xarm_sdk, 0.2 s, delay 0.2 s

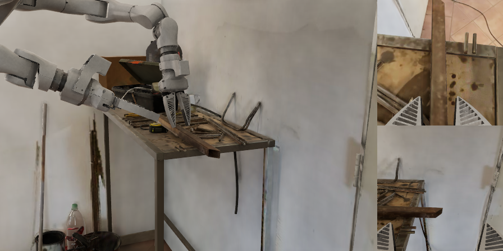R 331 -264 150, 92 0 -40, 1 -100 3, 119. L 514 -50 65, 4 -34 -94, -99 -11 0, 45. Camera 8 -1307 363, 38 90 -22, 92 -39 1
right.set_servo_cartesian([330.9, -264.3, 149.7, 176.0, -66.6, 4.2])
right.set_gripper_position(841)
left.set_servo_cartesian([514.2, -50.5, 64.9, 180.0, -20.2, -83.5])
left.set_gripper_position(317)

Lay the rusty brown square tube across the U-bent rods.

left.set_servo_cartesian([515.4, -55.4, 48.8, 180.1, -20.1, -83.5])
left.set_gripper_position(328)
